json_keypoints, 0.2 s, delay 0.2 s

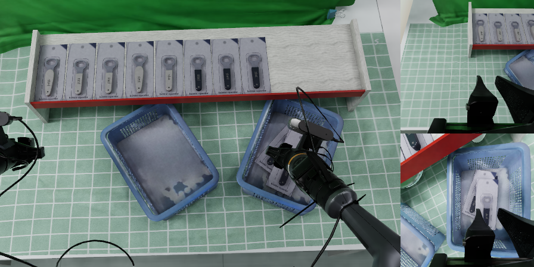R 312 -211 93, 41 -6 -91, -38 -92 -11, 39. L 321 387 198, 55 -1 -83, 0 -100 1, 33. Camera 28 11 1024, 35 -1 -94, -2 -100 0
{"right": {"points": [263.1, -204.1, 202.7, 323.2, -184.1, 96.6, 300.8, -238.4, 90.1]}, "left": {"points": [254.2, 387.8, 297.5, 320.7, 360.5, 197.8, 320.6, 413.9, 197.4]}}

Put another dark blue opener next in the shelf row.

{"right": {"points": [247.7, -206.4, 177.4, 310.9, -186.8, 72.9, 286.7, -240.6, 65.2]}, "left": {"points": [254.0, 387.7, 297.4, 320.5, 360.2, 197.7, 320.5, 414.1, 197.3]}}
